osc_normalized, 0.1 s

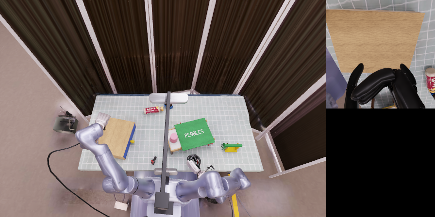R 251 -213 92, 76 -30 -57, 32 95 -8, 15, tips -27 95 104, -48 109 131, -43 80 79, -55 82 65, -70 76 55. L 411 432 230, -2 -18 -98, 99 -15 0, 70, tips 32 81 127, 50 136 140, 44 69 83, 55 73 67, 70 70 57. Camera -106 -2 1348, 51 3 -86, 4 -100 -1

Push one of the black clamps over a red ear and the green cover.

[0.003, 0.002, 0.038, -0.049, -0.030, 0.075, 1.00, 0.000, 0.000, 0.000, 0.000, 0.000, 0.000, 0.000, 0.000, 0.000, 0.000, 0.000, 0.000, 0.000, 0.000, 0.000, 0.000, 0.000, 0.000, 0.000, 0.000, 0.000, -0.42, 0.000, 0.000, 0.000, 0.000, 0.000, 0.000, 0.000, 0.000, 0.000, 0.000, 0.000, 0.000, 0.000, 0.000, 0.000]
